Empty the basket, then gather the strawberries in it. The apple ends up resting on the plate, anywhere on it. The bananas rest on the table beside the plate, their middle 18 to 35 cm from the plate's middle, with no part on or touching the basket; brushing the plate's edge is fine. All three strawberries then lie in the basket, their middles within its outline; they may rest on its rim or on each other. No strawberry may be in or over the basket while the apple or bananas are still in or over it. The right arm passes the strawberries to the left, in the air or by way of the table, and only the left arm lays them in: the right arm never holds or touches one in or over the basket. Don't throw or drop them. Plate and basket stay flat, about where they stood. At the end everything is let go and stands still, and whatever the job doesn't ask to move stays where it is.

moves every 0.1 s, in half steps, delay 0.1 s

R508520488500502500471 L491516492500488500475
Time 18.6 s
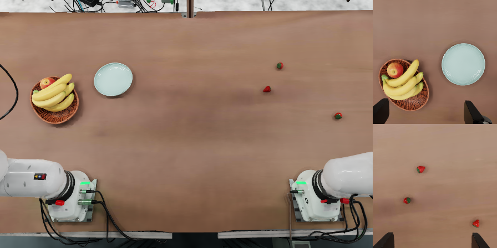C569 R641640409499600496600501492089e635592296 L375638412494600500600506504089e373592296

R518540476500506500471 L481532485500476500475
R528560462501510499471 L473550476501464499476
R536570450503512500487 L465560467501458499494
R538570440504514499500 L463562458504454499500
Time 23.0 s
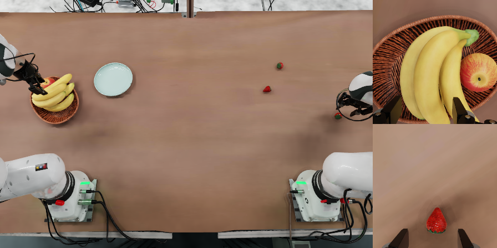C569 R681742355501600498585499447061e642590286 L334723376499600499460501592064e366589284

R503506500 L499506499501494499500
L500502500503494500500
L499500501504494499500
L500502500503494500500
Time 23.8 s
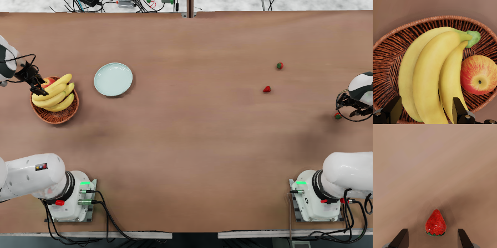C569 R681743355500600500584500446061e643591288 L334724376499600500457500590064e366589285

hold
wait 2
R500518497 L500514497
R499530496501502501500 L500526497
R499540493 L500536494501498499500
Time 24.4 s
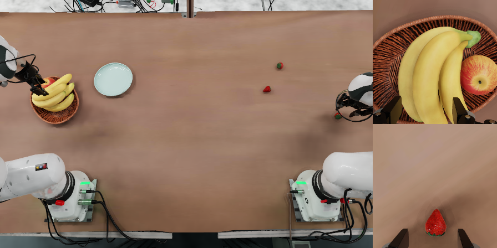C569 R681744355500600500584500446061e643591288 L334725376499600500457500590064e366589285

R499542493 L499540496
R499530499 L499534499
R497524503 L496530501
R495520507 L497526503
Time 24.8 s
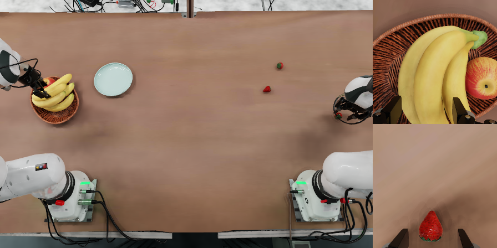C569 R682749353499600500584501445061e644592293 L335729375500600501456499590064e366590286

R494518508 L497526505
R492520509 L497526503
R491522511 L497528503
R491520511 L497526503
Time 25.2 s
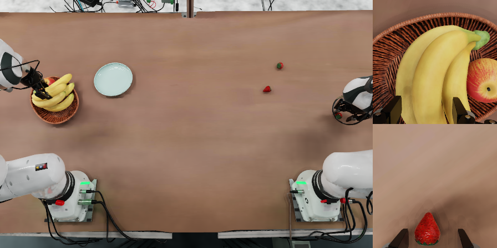C569 R682752353499600501583501445061e645593296 L334732375500600501455499589064e365590288

R492514512 L498522504
R494508514 L498516504
R494504514 L498510504
R495502515 L498508504
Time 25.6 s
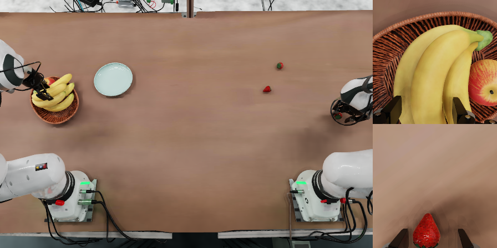C569 R682754352500600500584500445061e645594298 L334734375500600501455499589064e365591290

R494500514 L498506504
R495500512 L498506504
R497502508 L498506504
R497502503 L498504504
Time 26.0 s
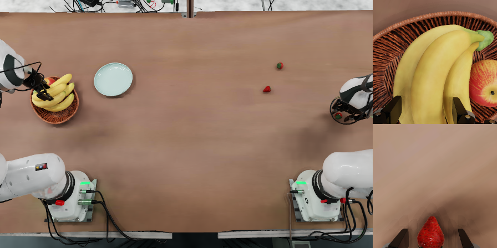C569 R681754354500600501584501446061e645594299 L334734375500600501455499589064e364591290

L498502504
L497498505
L497498505
L498498504
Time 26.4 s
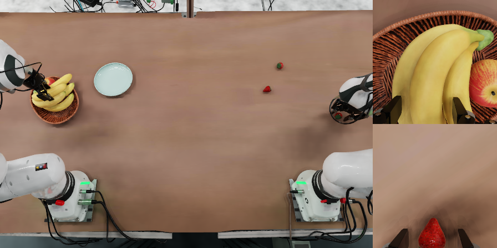C569 R681754354500600500584501446061e645594300 L334735375500600501456499590064e364591291

hold
hold
hold
hold
R499498499500502500460 L501498499499500499460
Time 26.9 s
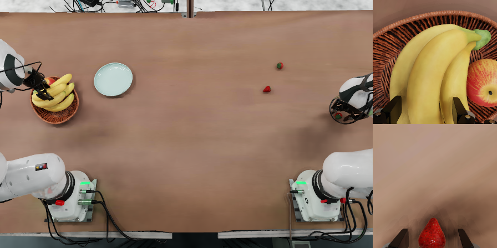C569 R681754354500600500584501446061e645594300 L334735376500600501456499590064e364591292

R499498499500502500460 L501498499499500499460
R499498499500500500460 L501498499499500499460
R499498499500500500460 L501498499500500500460
R499498499500500500472 L500502500501500501460
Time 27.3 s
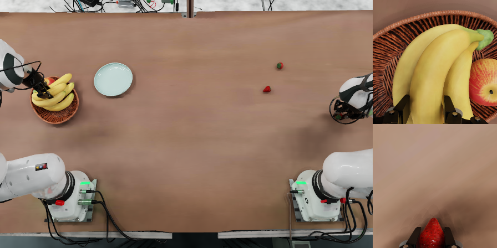C569 R681754354500600500584501445028e645594300 L334734376501600500456500590043e364591291

R500498500500500500473 L500502500501500501460
R500498500500500500473 L500502500501500501460
R500498500501500499473
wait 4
R493474501 L500490500
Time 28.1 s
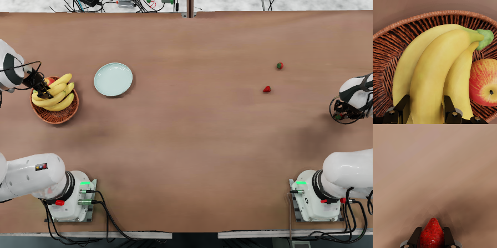C569 R681754354499600500584501445028e645594299 L334735376501600500456500590043e364591291

R486448499 L500478500
R460438498500496500490 L500462500
R435436493500494500490 L500448500
R416450489500490500490 L500434497
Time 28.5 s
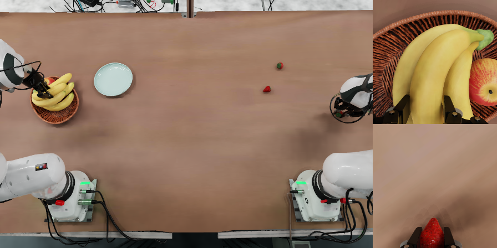C569 R678750356500600500584500445028e644592295 L334734376500600501456499590043e364591291

R403466487500490500490 L502424493
R397482487500488500490 L502420490
R399492488500488500490 L502420490
R403496490499488499490 L502422493
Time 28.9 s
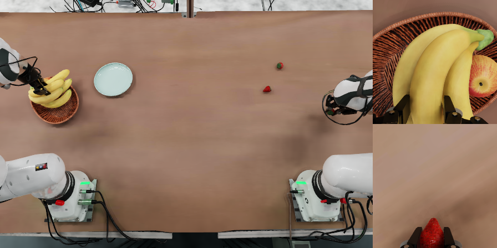C569 R666745356499600501585501448028e640590286 L334728377501600502456499590043e365590287

R405496493499490499490 L503426497
R407496495499490499490 L502432506494504502490
R407496497501490499490 L505436514494508502490
R405496496501490499490 L507442523493510504490
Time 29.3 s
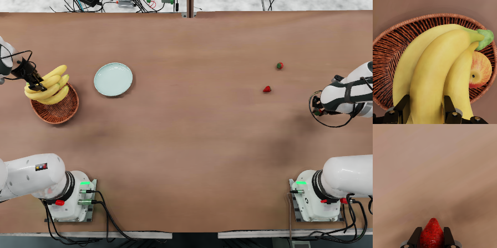C569 R649745355499600500588501453028e636589283 L335720379501600502457499590043e367589282

R405496496501490499490 L507450529493512504490
R404496497503490500490 L506458534493514504490
R402496499503490500490 L505468539490514504490
R402496499501492501490 L505478544490514504490
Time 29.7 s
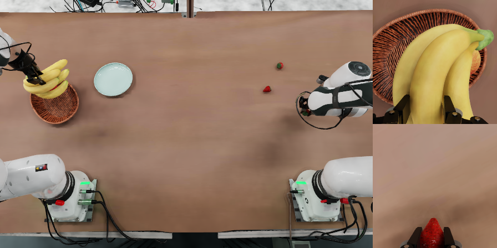C569 R635745355500600500591500458028e634589282 L336714383501600501461499592043e367589283

R401496500501492501490 L503486548490514504490
R402496501501492501490 L504490550490514504490
R401496506501492501490 L503492548490516504490
R400496508501492501490 L503490548490516504490
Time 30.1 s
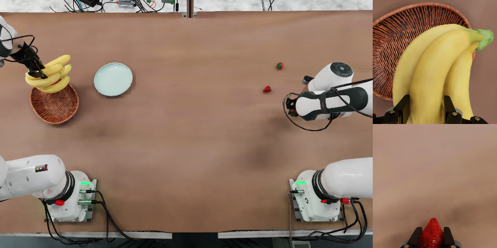C569 R621745354500600500593500462028e631589281 L338713390500600500467500594043e366590288

R398498508501492501490 L501490550490514504490
R398500508500492503490 L501488550490514504490
R396504507499492501490 L501488550488514505490
R396508507497492503490 L503488548488516505490
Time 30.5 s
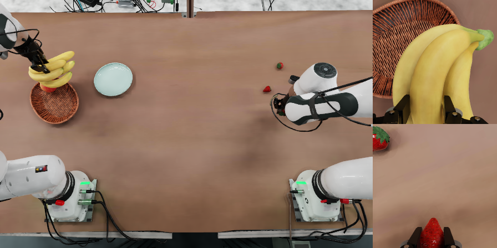C569 R608743355500600502594500466028e629589281 L339713397500600498472502596043e366592294

R395512505496492501490 L504488550490516504490
R393514507496492501490 L503488551490514504490
R393514507494492500490 L501488550491514505490
R393514507494490500490 L501488550491514505490
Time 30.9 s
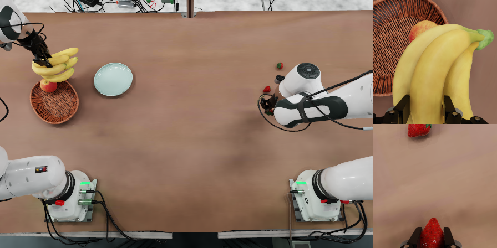C569 R592742355499600503595502470028e626590283 L341713405499600496479504598043e365594302

R396514507494490500490 L501486550491514505490
R398514508494490500490 L503486548490514504490
R398514508495490497490 L501486550490514504490
R398516508495488497490 L501486550490514504490
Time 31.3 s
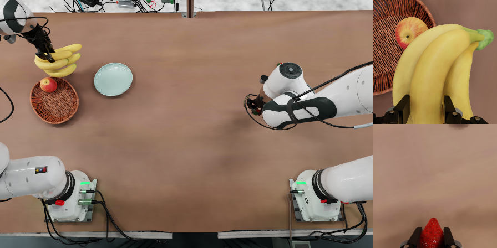C569 R577742355499600503596502474028e622591288 L343713412497600494485505599043e364597308

R395516508495488497490 L500486551491514505490
R395516508496488498490 L501488550491514505490
R396516510496490498490 L501486550491514505490
R396516510496490498490 L501488550490514504490
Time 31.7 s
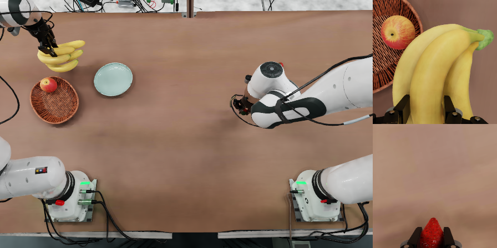C569 R562742355499600502598502479028e618593293 L344713419496600493491507599043e364601314

R396516510496490498490 L501488550490514504490
R396518510496490498490 L500492551490514504490
R396518510496490498490 L499496549491514505490
R396520510496488496490 L499504547491514505490
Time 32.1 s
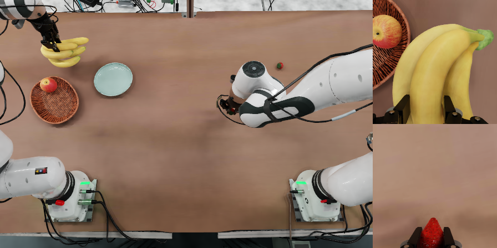C569 R549742355498600502598502482028e615595298 L345714426496599491496509600043e364605320

R396520510496488496490 L499512544491514505490
R393520509497490497490 L498518537491514505490
R395520511497490497490 L495524531491514505490
R396520512497490497490 L494528524491514505490
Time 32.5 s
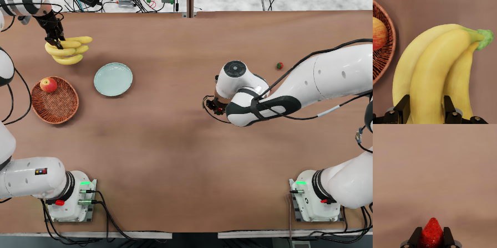C569 R533742355498600502599502488028e608600303 L347718433494599489503511599043e364611327

R396520512497490497490 L493528519490514504490
R396522515497490497490 L494528514493514504490
R396522515497490497490 L492528512493512504490
R396524515499490496490 L491530508493510504490
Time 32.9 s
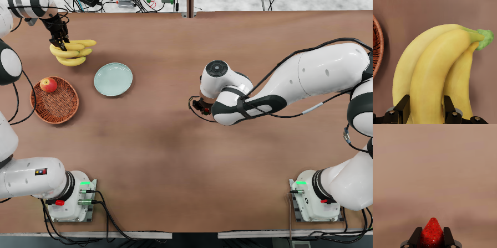C569 R518741355498600501600502492028e602604308 L347725435492599487509514599043e364616332

R397524517499490496490 L491530508496510504490
R397528517499490496490 L491532508497508503490
R404532518499492496490 L491530508498506504490
R427532520499494496490 L491518505
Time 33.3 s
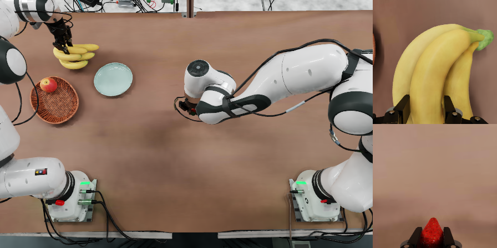C569 R503741354498600500600502497028e595610311 L347732436492599486513515598043e364619335

R442542522500494497490 L491510505
R456548523502496496490 L491504505
R465550521502496496490 L491500505
R471548518500496494490 L490498504
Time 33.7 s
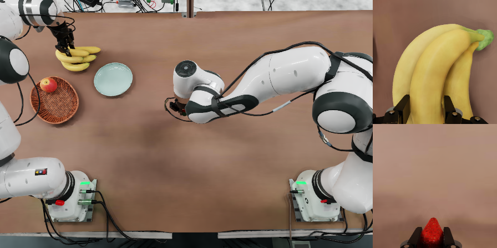C569 R494744355497600500600503500028e590616314 L347737436491599486514515598043e364621336

R478542517 L491496502
R486540518 L491494502
R493540519 L491494502
R499540517 L491494502
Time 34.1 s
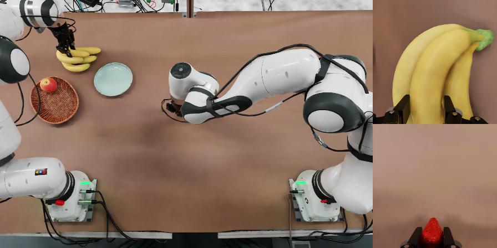C569 R490747355498600499600502501028e587620315 L347738436491599486514515598043e364622337

R501542516 L491496502
R501542516 L491496502
R498540515 L491496502
R498534515 L491496502
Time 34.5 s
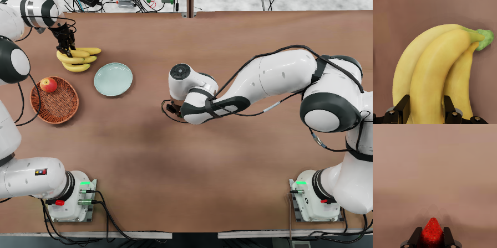C569 R491750355499600499600501501028e586621316 L347738436491599486514515598043e364622337

R496530517 L491496502
R496526517 L491496502
R496524517 L491496502
R498524515 L494496502
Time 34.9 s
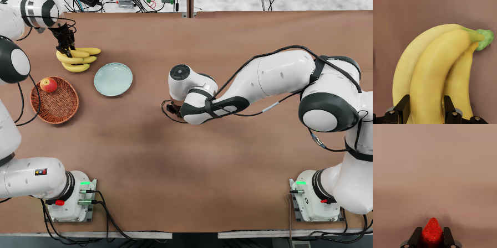C569 R491750355499600499600501501028e586622317 L347738436490598486515516598043e364622337

R498524515 L496496501
R497522511 L497496500
R497516508 L499496499
R496508504 L500496497
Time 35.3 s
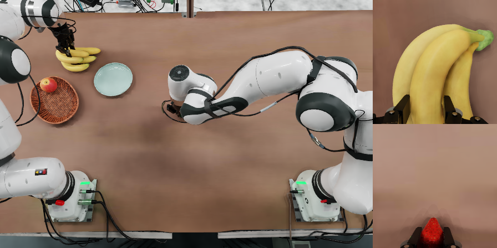C569 R491752356500600500600500501028e585623317 L346738437489598486515516598043e364623337

R497502503 L500496497
L500496497
hold
hold
